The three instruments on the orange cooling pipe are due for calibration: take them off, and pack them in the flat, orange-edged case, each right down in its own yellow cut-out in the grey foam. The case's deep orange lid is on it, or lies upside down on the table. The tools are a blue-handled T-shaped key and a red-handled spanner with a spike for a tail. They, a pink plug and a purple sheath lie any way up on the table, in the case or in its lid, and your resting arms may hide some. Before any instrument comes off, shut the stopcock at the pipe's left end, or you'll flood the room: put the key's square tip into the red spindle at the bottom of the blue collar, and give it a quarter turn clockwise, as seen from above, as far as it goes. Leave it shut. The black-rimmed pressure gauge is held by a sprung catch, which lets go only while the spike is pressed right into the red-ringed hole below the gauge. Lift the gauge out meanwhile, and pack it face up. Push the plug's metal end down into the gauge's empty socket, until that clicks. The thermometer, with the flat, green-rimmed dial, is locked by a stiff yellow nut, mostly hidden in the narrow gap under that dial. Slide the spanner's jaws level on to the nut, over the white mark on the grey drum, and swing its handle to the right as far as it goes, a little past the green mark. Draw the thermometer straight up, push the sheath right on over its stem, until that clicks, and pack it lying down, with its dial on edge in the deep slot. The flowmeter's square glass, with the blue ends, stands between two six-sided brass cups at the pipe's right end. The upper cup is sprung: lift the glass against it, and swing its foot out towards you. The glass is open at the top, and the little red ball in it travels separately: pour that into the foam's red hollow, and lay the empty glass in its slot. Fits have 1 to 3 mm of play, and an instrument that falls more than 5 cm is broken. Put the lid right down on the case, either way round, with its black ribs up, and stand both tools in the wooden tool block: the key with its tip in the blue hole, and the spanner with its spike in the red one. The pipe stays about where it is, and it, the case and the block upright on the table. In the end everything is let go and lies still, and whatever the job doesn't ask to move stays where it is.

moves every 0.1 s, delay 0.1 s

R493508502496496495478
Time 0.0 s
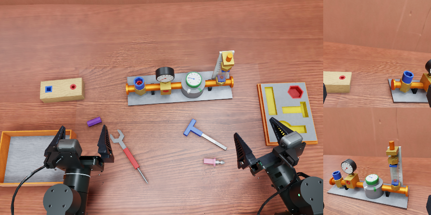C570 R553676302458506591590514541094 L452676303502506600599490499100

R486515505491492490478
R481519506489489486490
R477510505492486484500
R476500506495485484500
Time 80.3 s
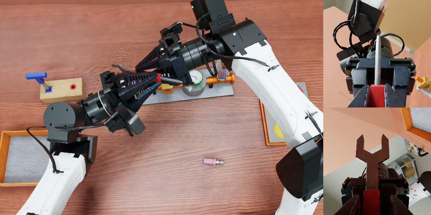C570 R489643323408522469534585460029 L497638318590480540535587464015

R521492511504500502500 L501501498
R523490511505500503500
R524490511507500505500
R515491508508499506500 L501509499493500497490
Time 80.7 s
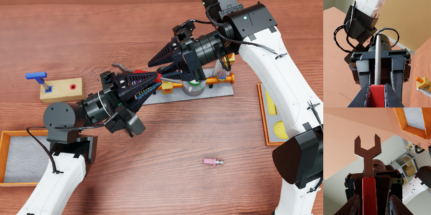C570 R497642326408524470536583457029 L498638317590480539535587464015

R506492505508498506500 L501516499486499493490
R501493502505498505500 L502523501479497490490
R499494499502498504500 L502526503475496488490
R499495499501499504500 L500525505474495486490
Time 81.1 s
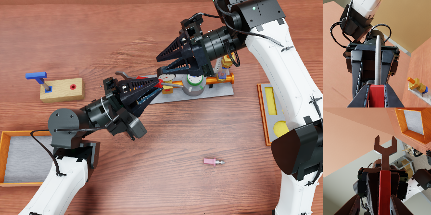C570 R499641327407524471534586462029 L499643316588480543540579454015

R499495499500499503500 L499525506473494486490
R499496499 L500528508471494486490
R500497499 L500529508471494486490
R511495509500504501500 L499526508474495487490
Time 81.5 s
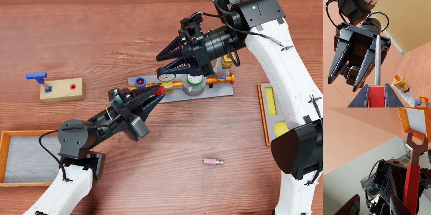C570 R499640327407521470532587463029 L499651315583481552552558438015

R523492518500508501500 L499525508476495488490
R532489524499511500500 L499523508478495489490
R537490527503513497540 L500526506477495488490
R535494526506514493540 L500528506475495487490
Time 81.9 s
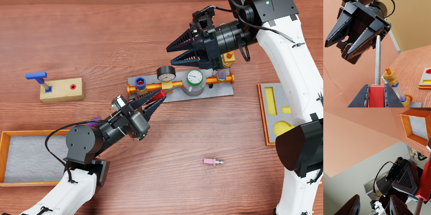C570 R509638336404521481527589462060 L500657316579483559560540431015

R521508515510511488523 L500532506473495487490
R508516504512509483506 L499531506472495486490
R501520492512508480500 L499531505472495486490
R497520488514508479500 L499531505472495486490
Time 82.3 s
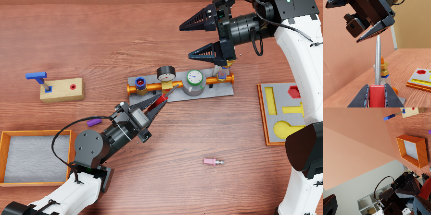C570 R512643341406532493533590472074 L500664316576488564565518427015

R497522488514508478500 L500531505473494486490
R499525490514509478500 L500530504473494486490
R500527493514510478500 L499531504473494486490
R501528494515511478500 L499531504473494486490
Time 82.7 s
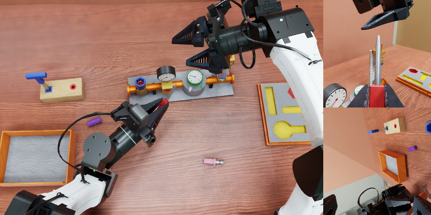C570 R509650338413548504548587486074 L501672317571495570569492428015

R502527495516511478500 L499532503473495486490
R504526496516511478500 L500531502473495486490
R505525497516511478500 L500531501473495486490
R506526498517511478500 L501532501473495486490
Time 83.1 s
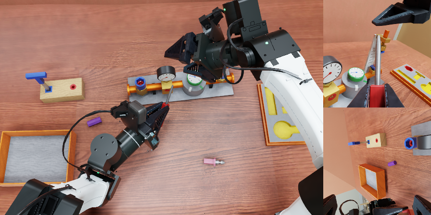C570 R506660336425563519564577499074 L502681317568505573570464438015

R507526498518511478500 L500534501472494486490
R508524499519511478500 L500534500472494486490
R509523499520512478500 L500533500472494486490
R511522500520512478500 L500535499472495486490
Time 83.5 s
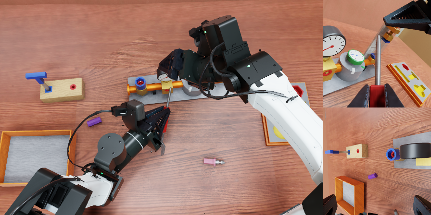C570 R503668335436570533575565507074 L502688317565513574567444451015

R512522500520512478500 L501535499472495486490
R513521502521512478500 L502533498473495486490
R514521502521512478500 L503531499473495486490
R515520501521513478500 L503531499473495486490
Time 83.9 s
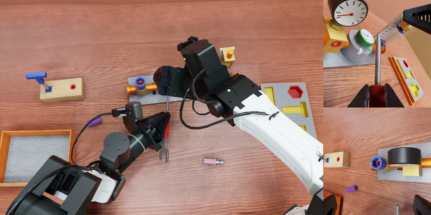C570 R501677334451572549586549514074 L502697317564524573561426471015

R516519502521513478500 L503530501474495486490
R516518502521513478500 L504526502475495486490
R518512503515511483500 L504518503482496489490
R518514506511510486500 L503512507486497491490
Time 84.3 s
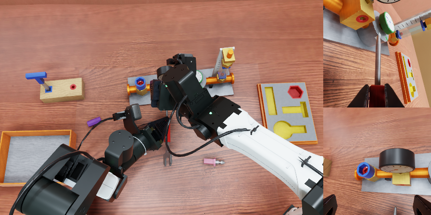C570 R500682333465568564593531518074 L502705316563534570553416493015

R516516509508509489500 L503510510489498493490
R513520508506508489500 L503509511491499493490
R512519503504507490500 L501509509492500495490
R512515503503506493500 L500507508494500496490
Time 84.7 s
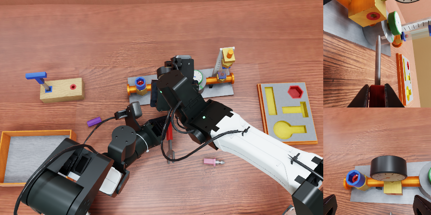C570 R500686337472566570596524515074 L503707319564536568549413500015

R511511504502506495500 L501504509496501497490
R511512505501505495500 L500504510497501498490
R511511505501505495500 L500505508497500498490
R511508506502505496500 L500505507497500498490
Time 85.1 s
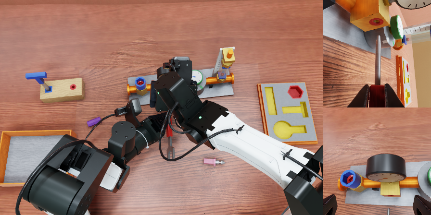C570 R500688337474567570596522515074 L503707321564536568548412501015

R510505508503505497500 L500505508497501499490
R510505506502505497500 L500504508497501498490
R511505504502505497500 L500504506
R511502504502505497500 L500505503
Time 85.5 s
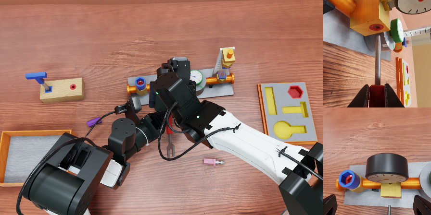C570 R500689338473566570596522516074 L503707323564536568548412501015

R511502504502505498500 L500505502
R511502503502505497500 L499504502
R511502503502505497500 L500503502
R510503503501505498500 L500502501
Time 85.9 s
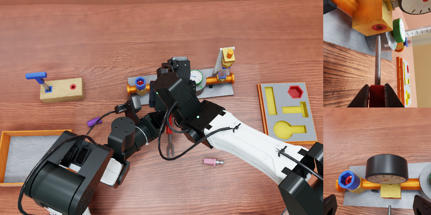C570 R500689338474566571597521515074 L503708323565536567547412502015

R509503502501504498500
R506503500500503499500
R504503499
R501501499
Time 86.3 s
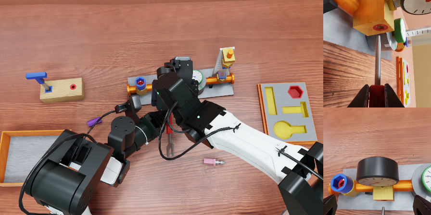C570 R502690339478565573597519512074 L503708323565536566546411503015

hold
hold
hold
R499503503 L500500501
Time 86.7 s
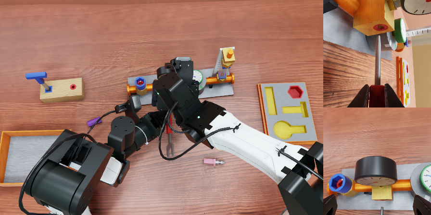C570 R502690339478565573597519512074 L503708323565536566546411503015

R498505506 L500499502
R497508510 L500498503
R496509511 L500497503
R494507512 L500496504
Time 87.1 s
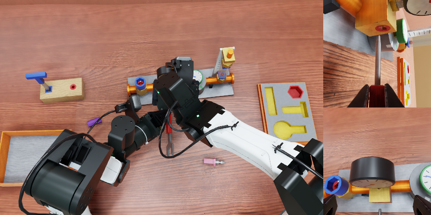C570 R503693341480566572598518510074 L503709324565537566547412504015

R492503513 L500496504
R491498511 L501495503
R489495511502498502500 L501496502
R488492512503497502500 L501496502
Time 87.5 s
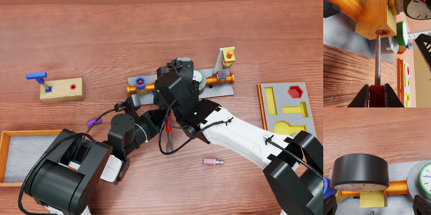C570 R504697342482567572598517509074 L503709325565537566547412504015

R488491512503497502500 L501495502
R489492512502497502500 L501495503
R488492513502497502500 L501495503
R488491511502497502500 L501494504
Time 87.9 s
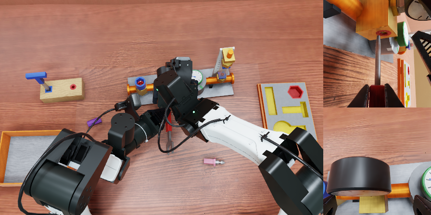C570 R503699344482567572598517509074 L503708325565538566547412505015

R489490509502497502500 L501495505
R489488508503497503500 L501496504
R489488508503497503500 L500496503
R490489507502497502500 L500496503
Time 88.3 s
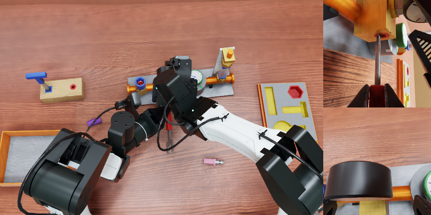C570 R503699345481567572598518509074 L503708326565537566546411504015

R490490506502497502500 L500496502
R492491505501497502500 L500497502
R495496502 L500497502
R497498501 L500498501
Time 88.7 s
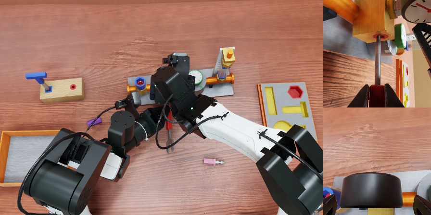C570 R501696346478565573597520511074 L503708326565537566546411504015

L500498501
L500498501
hold
L500498501
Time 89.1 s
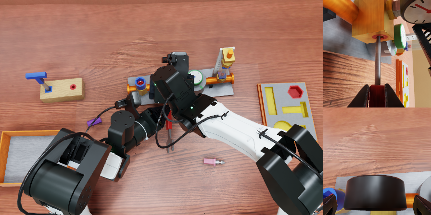C570 R500696346478566572597520512074 L503708326565537566546411504015

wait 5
R501500500500501500460 L500499502
R501500500500501500460 L500499504
R500500500501501500460 L500500506
R501500500501501500460 L500501506
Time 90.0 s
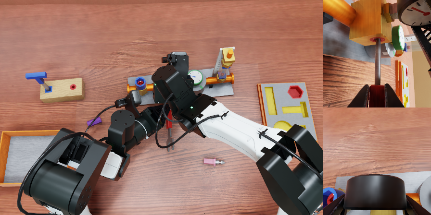C570 R500696346478566572597520512053 L503707327565536566546411503015

R501500501501501500460 L499502508
L499502509
L499502509
L500502508
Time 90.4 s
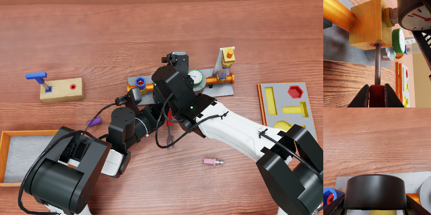C570 R500696346478566572597520512053 L503707329565537567546411504015

L500501506
L500501506
L499501505
L499501505
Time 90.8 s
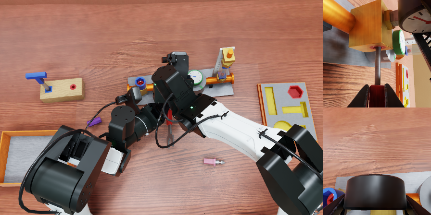C570 R500696346478566572597520512053 L503707329565537566546411503015

L499501505
L500501505
L500501504
L500501503
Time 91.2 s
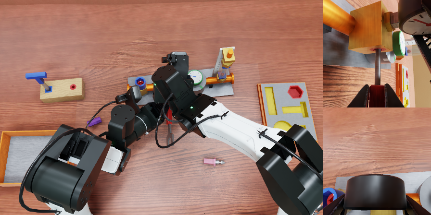C570 R500696346478565573597519512053 L503708330565537566546411503015

hold
hold
hold
hold
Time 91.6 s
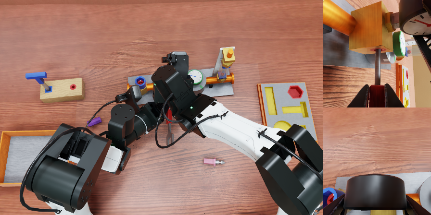C570 R500696347478565573597520512053 L503708330566537566546411503015

hold
R501499499
R501497499500500502490
R501496500
R500494499
R500492499
R500491499
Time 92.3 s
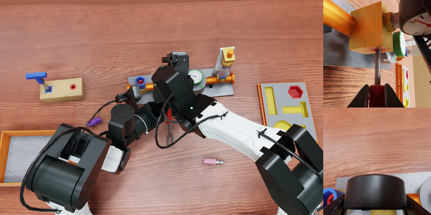C570 R500696347478565573597520511053 L503708330566537566546411503015

R500489499
R500487499
R500485499
R500484499
R500481499
R499478499
R499476499
R500473499
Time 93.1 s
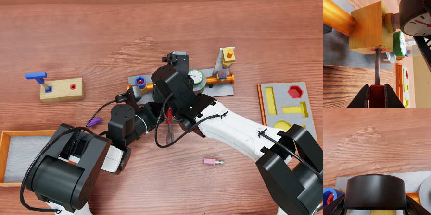C570 R500696347479566572597520511053 L503708330566537566546411503015

R500471499
R500469499502499502490
R500466499502499502490
R500462499502499502490
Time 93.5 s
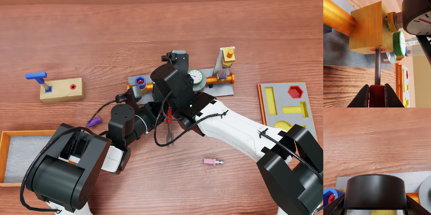C570 R500695347479567572598519510053 L503708330566537566546411503015

R500459499503499503490
R500457498503499503490
R500460499504499503490
R500464499504499503490
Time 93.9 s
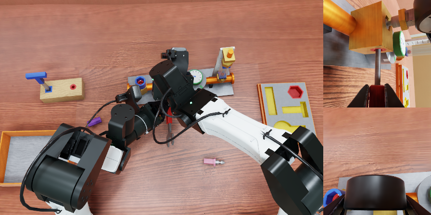C570 R500692347480567571598519510053 L503708330566537566546411503015

R500468499504499503490
R499472500503499503490
R498473499503498504490
R498473500503498504490
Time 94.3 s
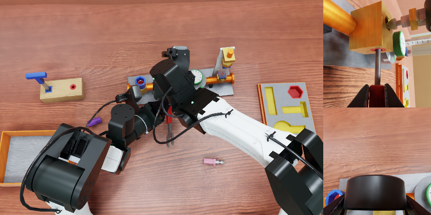C570 R501689346480567572598519510053 L503708330566537566546411503015

R497476500503498504490
R496483501502498503490
R496492500
R497499500
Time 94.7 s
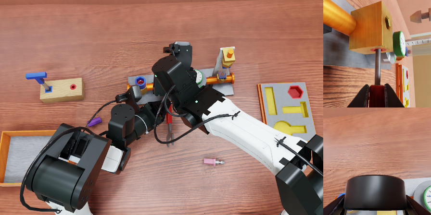C570 R501683347478564574597521510053 L503708330566537566546411503015

R497501499
R498501499
hold
hold
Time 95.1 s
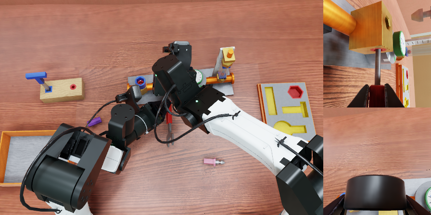C570 R500684346477564573597521511053 L503708330566537566546411503015

hold
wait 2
R512502491496496495490 L501500499
R524503482492493490490 L501500497
R524501483493492491490 L501499497
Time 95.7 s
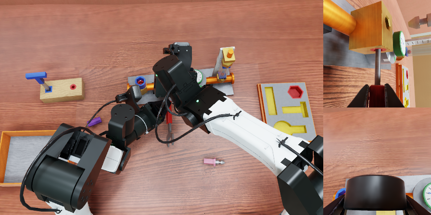C570 R504684344479569569598517513053 L503708330566537566546411503015

R526501480493490491490 L501500494
R529510474490488488490 L501499492
R526516475490489488490 L501500491
R527517474490488488490 L501500487
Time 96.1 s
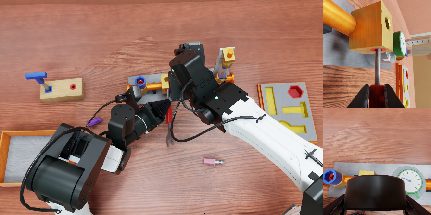C570 R513681339480576562597509521053 L503708330566537566546411503015

R530519471488487486490 L500500483
R527519474489489488490 L500500483
R528517476489488488490 L500500481
R532519474487486486490 L501500476
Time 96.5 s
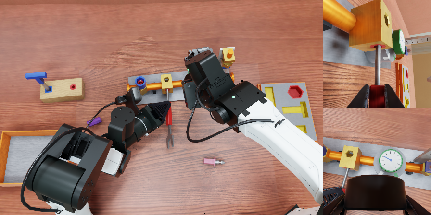C570 R522682332483583553595500530053 L503708329565536567547412502015

R525518479489489489490 L501500477
R524517482489487488490 L501499476
R528519479487486486490 L501499474
R533519480485484484490 L499499472498503501490
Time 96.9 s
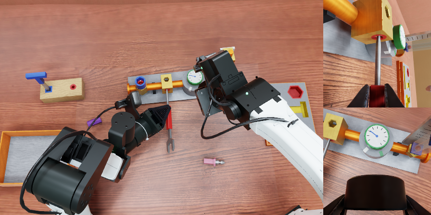C570 R532685325491592539591492541053 L503708325564536568547412502015

R534516486486483484490 L496499472497505504490
R532514490487482485490 L490496476497510509490
R530516493486482485490 L486492479498516514490
R530520493485482483490 L484486484500520515490
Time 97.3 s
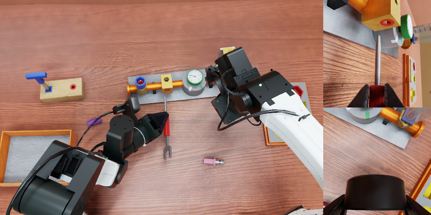C570 R544687321501597525582485555053 L498710319562549561556418509015

R532524494484482482490 L488477490505524514490
R534524494483482481490 L491475492507526514490
R536523494483482480490 L491478490507527514490
R537522494483482480490 L490479490506527514490
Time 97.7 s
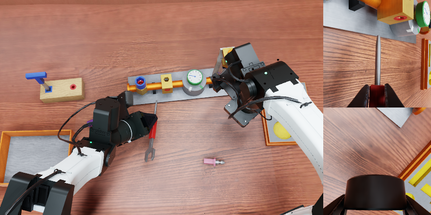C570 R556692318516598510567482572053 L491706318562566542573431501015

R538521494483482480490 L489480492507527514490
R539521493483483480490 L488480494507526514490
R539521492482483480490 L488482496507526514490
R540521491481483479490 L487487497505525515490
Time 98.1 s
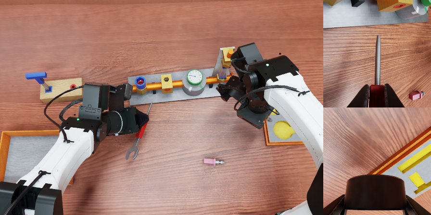C570 R565695317529596502554482582053 L486701317559575529581443486015

R541521489480482479490 L485493499503525516490
R542522488480482478490 L482497500502524517490
R543523485479483478490 L480499502502523517490
R544525482477483477490 L479499504502522517490
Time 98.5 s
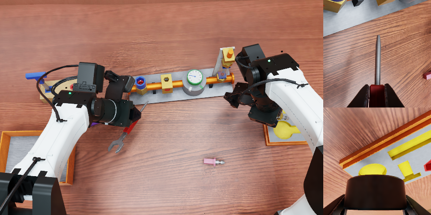C570 R577698316547588495535486592053 L479697319549586514584458466015

R544525481476483477490 L479501505500522518490
R538527484479485480490 L478502506499522518490
R532530485481487482490 L478502506499522519490
R522530485485491487490 L477502506499522519490
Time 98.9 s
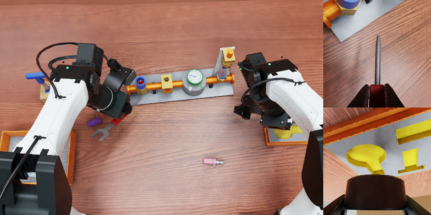C570 R586703315561579493522492597053 L472696323533594505582474449015

R515528485487494490490 L477502506498521519490
R510523485489496493490 L477503505497521519490
R509522485490498494490 L478503505496521520490
R508519484490498494490 L478502504496521520490
